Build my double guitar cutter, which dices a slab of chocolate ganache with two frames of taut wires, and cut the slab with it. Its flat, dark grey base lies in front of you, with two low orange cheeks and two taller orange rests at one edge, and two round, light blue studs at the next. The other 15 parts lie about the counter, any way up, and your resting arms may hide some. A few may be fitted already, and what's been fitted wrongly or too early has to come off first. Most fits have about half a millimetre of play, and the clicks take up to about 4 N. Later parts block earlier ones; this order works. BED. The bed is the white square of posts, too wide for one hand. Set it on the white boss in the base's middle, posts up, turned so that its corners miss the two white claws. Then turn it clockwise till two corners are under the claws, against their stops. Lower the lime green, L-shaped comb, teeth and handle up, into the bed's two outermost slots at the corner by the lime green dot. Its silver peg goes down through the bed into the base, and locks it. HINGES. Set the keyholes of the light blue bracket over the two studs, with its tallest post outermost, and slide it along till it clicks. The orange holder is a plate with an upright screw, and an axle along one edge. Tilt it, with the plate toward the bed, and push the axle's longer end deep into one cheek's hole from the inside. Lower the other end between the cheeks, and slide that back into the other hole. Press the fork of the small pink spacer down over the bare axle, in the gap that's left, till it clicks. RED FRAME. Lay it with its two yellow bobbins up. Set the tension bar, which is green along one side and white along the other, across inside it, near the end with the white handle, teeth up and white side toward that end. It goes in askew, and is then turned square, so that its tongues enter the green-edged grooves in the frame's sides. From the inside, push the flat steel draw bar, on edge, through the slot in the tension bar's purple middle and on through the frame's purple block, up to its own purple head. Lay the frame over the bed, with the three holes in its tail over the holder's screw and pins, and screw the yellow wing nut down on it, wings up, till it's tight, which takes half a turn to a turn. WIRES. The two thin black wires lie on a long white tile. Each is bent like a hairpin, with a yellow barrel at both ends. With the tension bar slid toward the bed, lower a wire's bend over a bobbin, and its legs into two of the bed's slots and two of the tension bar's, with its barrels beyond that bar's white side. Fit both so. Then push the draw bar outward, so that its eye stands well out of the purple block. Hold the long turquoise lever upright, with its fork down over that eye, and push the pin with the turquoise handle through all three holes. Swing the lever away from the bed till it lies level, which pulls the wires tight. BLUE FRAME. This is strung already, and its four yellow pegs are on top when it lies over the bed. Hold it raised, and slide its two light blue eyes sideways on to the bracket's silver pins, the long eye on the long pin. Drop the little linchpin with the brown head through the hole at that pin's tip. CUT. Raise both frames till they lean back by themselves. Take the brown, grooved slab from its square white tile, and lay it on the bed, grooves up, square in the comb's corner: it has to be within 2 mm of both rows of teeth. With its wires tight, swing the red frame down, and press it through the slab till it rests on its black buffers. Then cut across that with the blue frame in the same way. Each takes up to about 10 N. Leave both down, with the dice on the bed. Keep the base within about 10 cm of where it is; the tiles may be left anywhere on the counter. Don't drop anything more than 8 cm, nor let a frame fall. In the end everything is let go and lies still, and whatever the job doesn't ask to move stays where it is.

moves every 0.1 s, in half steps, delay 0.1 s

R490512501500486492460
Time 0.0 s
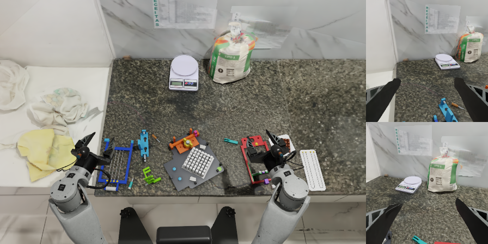C563 R574745366471524593595498530076e566773246 L428744362526525593596497474082e443773244

R482524501499472482460
R480534503497466478460
R480536503495466478460
R480534503495466478462
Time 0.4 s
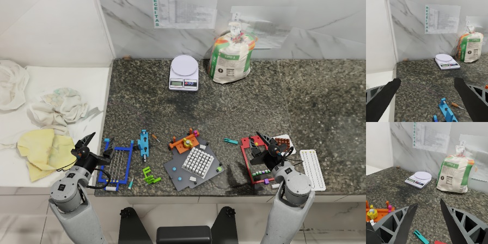C563 R570750366455531583584485552014e576770247 L428744362526525593596497474082e443773244

R480532503497466478478
R480532503497468480500
R478532503497468480500
R478532503497466478500
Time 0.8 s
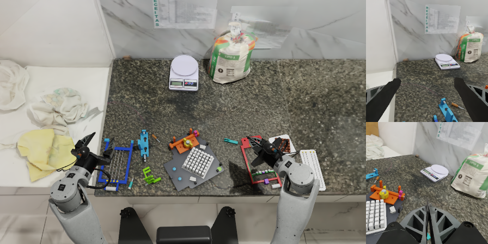C563 R566756367443539572569475568000e587765251 L428744362526525593596497474082e443773244

R480532503497466478500
R480532503497466478500e562454526
R480532503497466478500e564448528
R482534501497466478500
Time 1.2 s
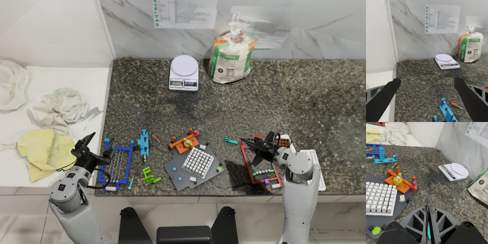C563 R562762367434550556545467583000e597758257 L428744362526525593596497474082e443773244

R480532501497466478500
R480530503497468478500e537450544
R480530505497468478500e537446546
R484534503497466478500
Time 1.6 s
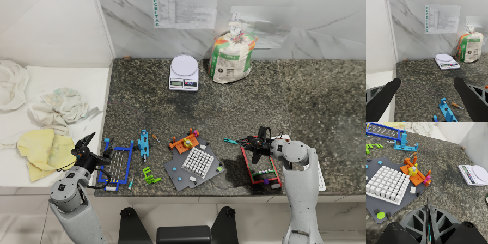C563 R557768367431562539519464591000e603749266 L428744362526525593596497474082e443773244

R480532501497466478500
R482528505499468478500e503464556
R478528505499466480500e501460556
R484530503497466478500
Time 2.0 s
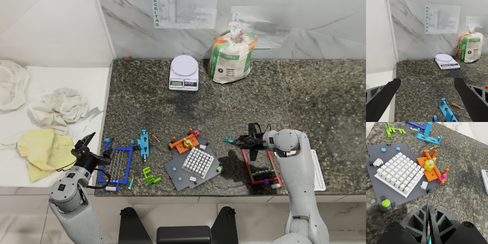C563 R553775367435574518486465593000e603742278 L428744362526525593596497474082e443773244

R482530503497466478500
R478526505497466478500
R480526505497468478500e489454555
R482528503499468478500
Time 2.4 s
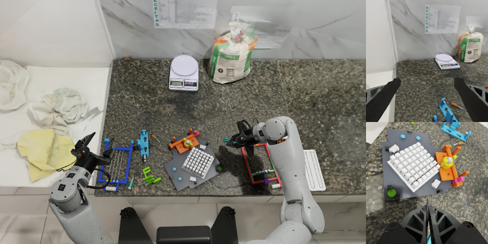C563 R549781368443582504462470588000e600736288 L428744362526525593596497474082e443773244

R484530503499466478500
R482530503497466478500e475448556
R484528505497466476500
R486528505499466476500
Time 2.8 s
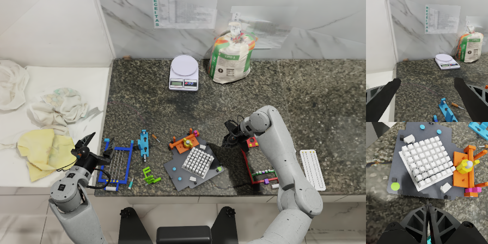C563 R545787368457590490438479575000e595728298 L428744362526525593596497474082e443773244

R482528503499466478500
R492518502499482486500
R494514502497484488500
R494518502497482486500e468474528
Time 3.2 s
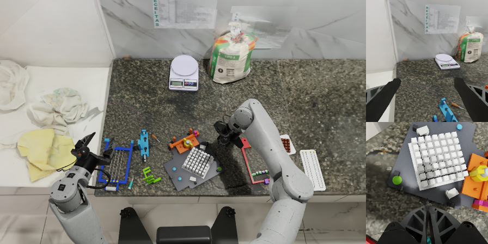C563 R543791369470594483424487563000e588722306 L428744362526525593596497474082e443773244

R488518503499480484500
R498510502499488490500
R498508500500490494500
R498510502500490494500e483478513
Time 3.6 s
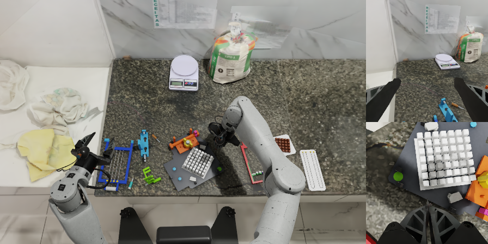C563 R541794369479596480417493555000e583719310 L428744362526525593596497474082e443773244

R494510500500488492500e477474517
R500508502499488490500
R496510502500490492500
R496510502500492492500
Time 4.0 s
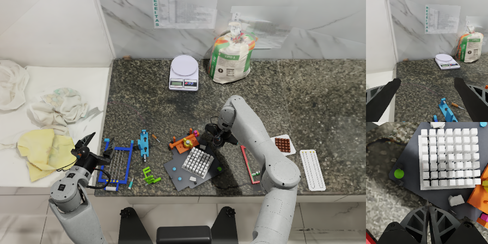C563 R540796369486596478412498547000e579716312 L428744362526525593596497474082e443773244

R500506500500494496500e487484509
Re494484504
R508498502
R502500502
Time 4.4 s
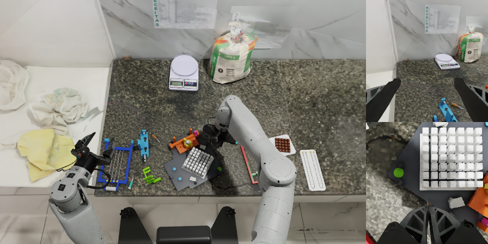C563 R539796369488597477411499545000e577714313 L428744362526525593596497474082e443773244

hold
hold
hold
hold
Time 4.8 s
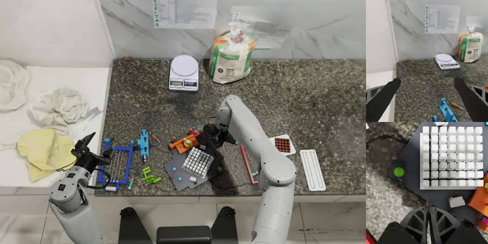C563 R540796369488597477411499545000e577715313 L428744362526525593596497474082e443773244

R497518490
R495538482498502498500
R492544474
R491536477e506496500
R497520478500508500500e518484497
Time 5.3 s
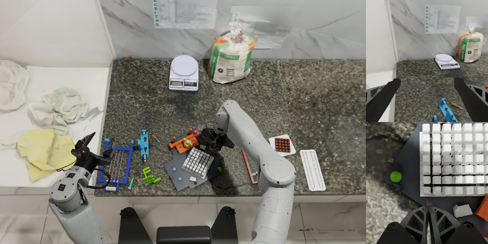C563 R537804365487596476411500546000e578716312 L428744362526525593596497474082e443773244

R509506483500518498500
R507500486500522500500
R503500484500524500500
R503498484500526500500
